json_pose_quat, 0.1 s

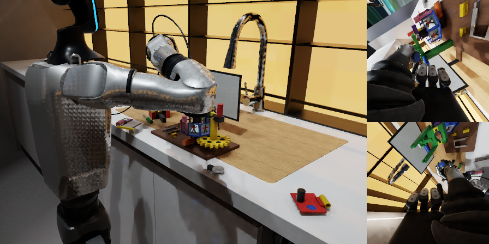R 295 27 234, 51 27 -82, -36 -80 -49, 35, tips -8 -71 143, -6 -121 144, 3 -82 91, 19 -84 92, 32 -91 85. L 357 80 138, -23 -97 -12, 95 -25 20, 20, tips -2 86 137, -1 120 139, 6 89 85, 19 95 84, 32 100 78. Camera -221 -670 378, 60 73 -33, 77 -64 0
{"right": {"position": [0.295, 0.027, 0.234], "rotation": [0.204, -0.921, 0.246, -0.225], "gripper": 0.035, "thumb": [-0.008, -0.071, 0.143], "index": [-0.006, -0.121, 0.144], "middle": [0.003, -0.082, 0.091], "ring": [0.019, -0.084, 0.092], "little": [0.032, -0.091, 0.085]}, "left": {"position": [0.357, 0.080, 0.138], "rotation": [0.461, 0.633, 0.402, -0.475], "gripper": 0.020, "thumb": [-0.002, 0.086, 0.137], "index": [-0.001, 0.120, 0.139], "middle": [0.006, 0.089, 0.085], "ring": [0.019, 0.095, 0.084], "little": [0.032, 0.100, 0.078]}}

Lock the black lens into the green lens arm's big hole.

{"right": {"position": [0.289, 0.038, 0.233], "rotation": [0.163, -0.919, 0.199, -0.300], "gripper": 0.040, "thumb": [-0.007, -0.071, 0.143], "index": [-0.006, -0.120, 0.144]}, "left": {"position": [0.344, 0.071, 0.156], "rotation": [0.501, 0.592, 0.349, -0.526], "gripper": 0.000, "thumb": [-0.002, 0.085, 0.137]}}
